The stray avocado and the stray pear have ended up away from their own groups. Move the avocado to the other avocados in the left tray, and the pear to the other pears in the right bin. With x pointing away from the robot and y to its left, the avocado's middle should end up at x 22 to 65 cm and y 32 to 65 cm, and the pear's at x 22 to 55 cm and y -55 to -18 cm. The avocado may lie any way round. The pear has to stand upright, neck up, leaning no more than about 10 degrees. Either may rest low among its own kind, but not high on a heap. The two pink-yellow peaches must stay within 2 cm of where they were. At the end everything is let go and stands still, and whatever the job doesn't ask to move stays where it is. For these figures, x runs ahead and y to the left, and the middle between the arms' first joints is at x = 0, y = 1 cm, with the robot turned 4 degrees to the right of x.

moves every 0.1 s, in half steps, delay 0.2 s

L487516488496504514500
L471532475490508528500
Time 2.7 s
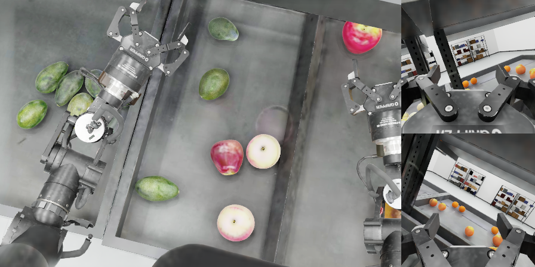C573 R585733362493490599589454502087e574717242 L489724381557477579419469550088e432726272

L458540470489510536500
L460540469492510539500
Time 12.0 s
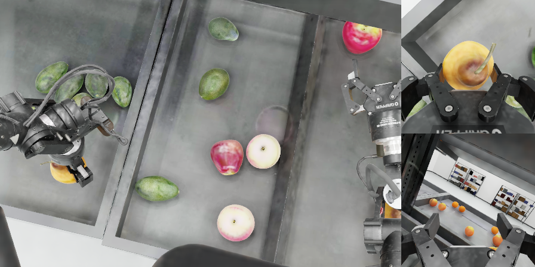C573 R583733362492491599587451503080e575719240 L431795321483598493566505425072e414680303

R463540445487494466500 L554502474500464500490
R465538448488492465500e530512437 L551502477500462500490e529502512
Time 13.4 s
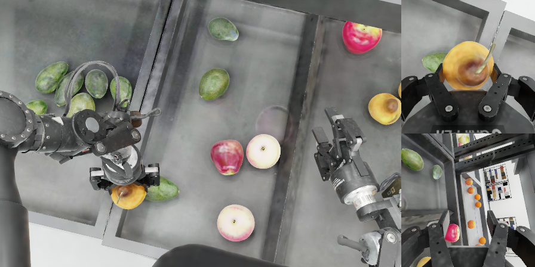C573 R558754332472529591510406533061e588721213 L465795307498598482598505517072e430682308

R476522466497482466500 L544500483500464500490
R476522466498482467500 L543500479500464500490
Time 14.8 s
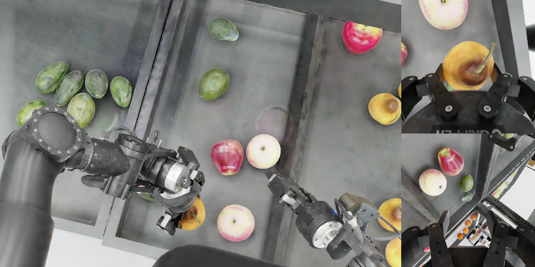C573 R538770308460555573428431512061e598714212 L495806296513598488549504587072e445696304

R487510485501490489500 L502540496e524522485
R487508485502490490500 L502528499
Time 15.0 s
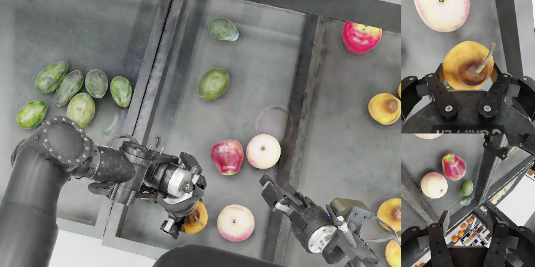C573 R537772307460556572425434509061e598714212 L495810295513598487549505587072e446698302

R487508485502490490500 L502522499
R488508486501492492500 L497520497
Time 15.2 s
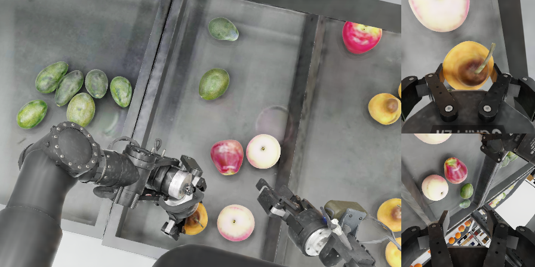C573 R535772305459557571423437506061e598714213 L495812295513598488549504587072e448700301

R491506489502494493500 L497516497
R491506489500494494500 L497514497
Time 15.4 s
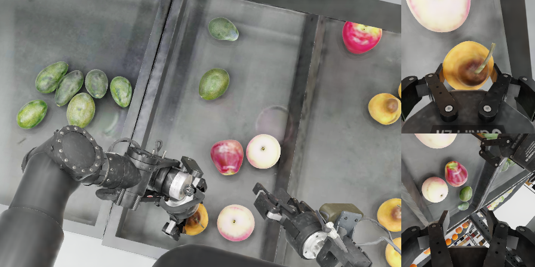C573 R534773304459558570421439504061e598714213 L495814295513598488549504587072e449701300

R489506491500494494500 L499514498
R489506491500492494500 L499514498
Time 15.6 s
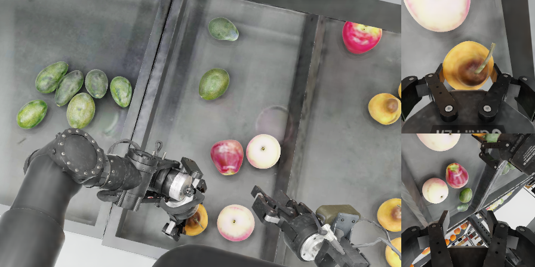C573 R533774302459559570419441502061e598714213 L495816295513598488549504587072e449702300

R491504492502494496500 L500512497
R495502497 L500506497
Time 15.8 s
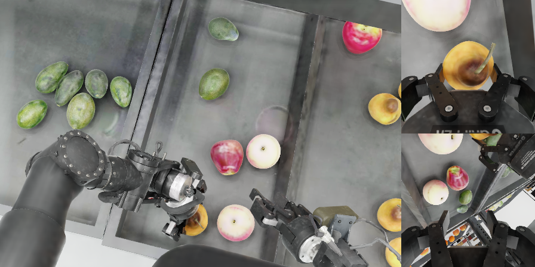C573 R533775301458560568418443500061e598714213 L495817295513598488549504587072e450703299

hold
hold
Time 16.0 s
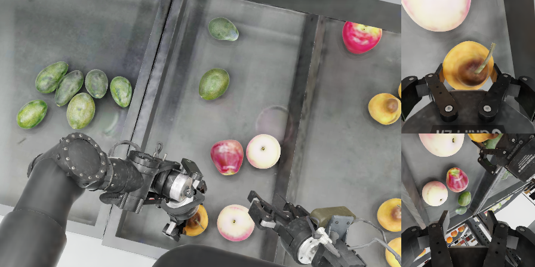C573 R532775301458560568417444499061e598714213 L495817295513598488549504587072e450703298

hold
hold
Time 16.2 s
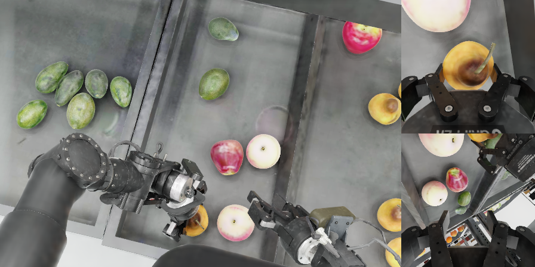C573 R532775301458560568417444499061e598714213 L495817295513598488549504587072e450703298

R484508488502490490500 L497502500500500500516
R469518477504480480500 L498500501500500500516
R462518475506474479500 L495482504500500500512
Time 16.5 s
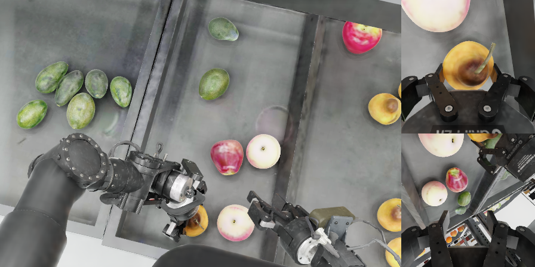C573 R530777299458561567415448495061e597714214 L495818295513598487549504587080e450703298

R466514479506474479500 L492464507
R473514484506476479500 L487444519501498502500
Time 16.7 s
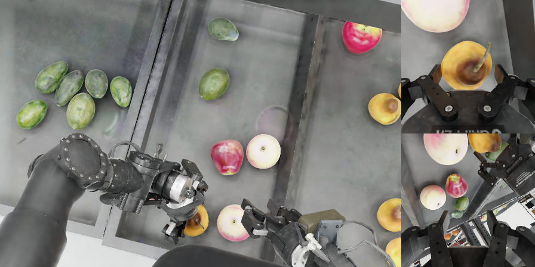C573 R526779296457563564412455485061e597714215 L494816294513598487549505587086e449702300

R475510487506478482500 L483434526501496502500
R481508490505482485500 L484440524503496500500
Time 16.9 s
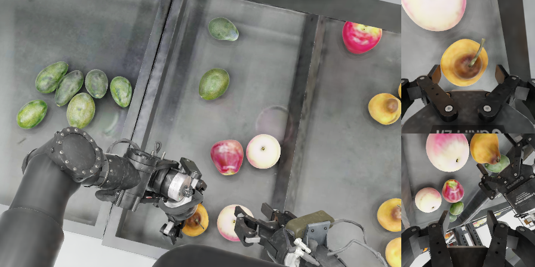C573 R524780294456565562411461477061e596714217 L493810295512598487549506587086e446697303

R482508489505482485500 L472452535504486502500
R480510489505480485500 L459460544505476503500
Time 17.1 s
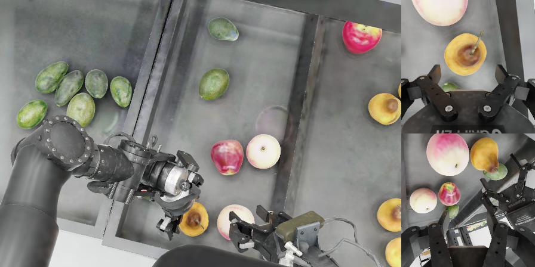C573 R522781293456566560410466472061e596714218 L492806297512598487548505588086e444694304

R482508492505482488500 L457468545507476505500
R482508492507480486500 L456478546507478505500
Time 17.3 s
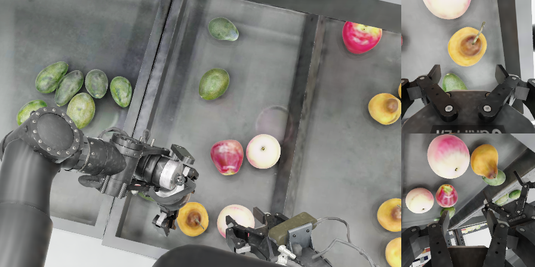C573 R520782291455568558411471465061e596714220 L488802301512599490541505591086e440691306

R480512486507478483500 L451486550507476505500e468474506
R482508489504482486500 L457490542505478503500e478476506
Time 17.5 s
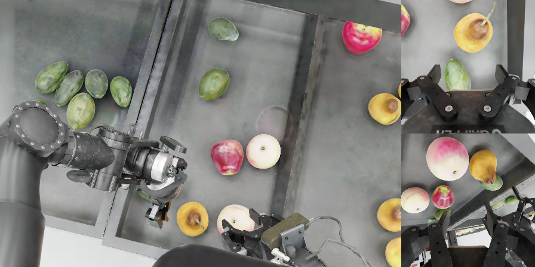C573 R519783290455569557412476459061e595714222 L484800304511599492534504594086e436689307

R479510491504480486500 L462492538505484503500
R475512490507474483500 L463492537504486502500
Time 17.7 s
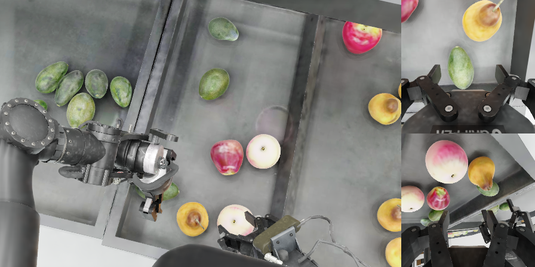C573 R516785288454571554415482451061e594714224 L478799309509599495525502597086e433686307

R481508493505482490500 L473494526504490502500
R479510494505484490500 L488498513
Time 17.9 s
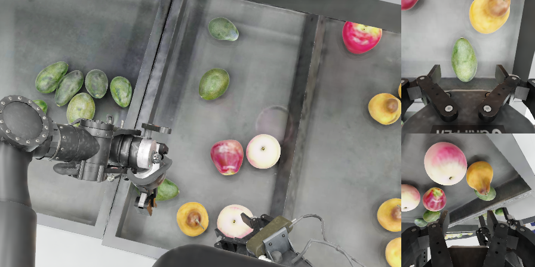C573 R514786287454572552418487444061e594714226 L476798312509600497522501598086e431686307

R478516493507480486500 L498498504e512486505
R477514491505480488500 Le517484507
